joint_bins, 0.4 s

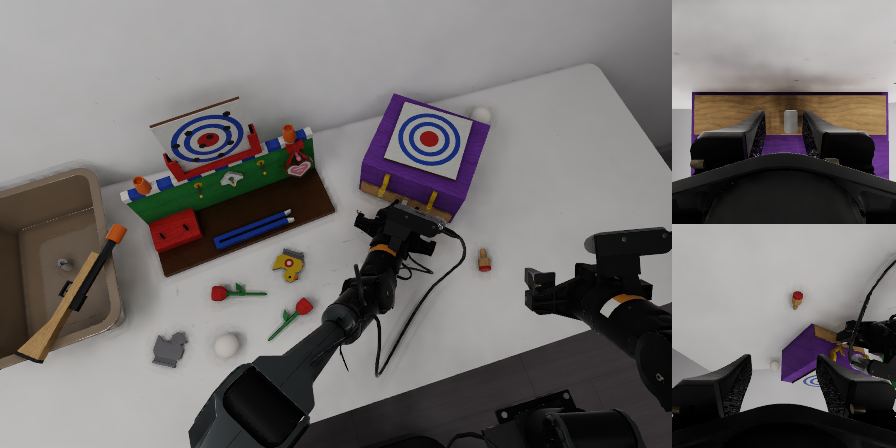R joints -14 42 -30 1 45 -3, 198 -344 197, 57 -14 -81, 21 98 -2, 64. L joints -54 151 -108 -46 -19 37, 413 -229 34, 69 -59 -42, 65 76 0, 32. Camera 130 -7 767, 37 -11 -92, -30 -96 0

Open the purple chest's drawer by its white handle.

128 128 128 128 128 128 160 128 129 127 128 128 128 83
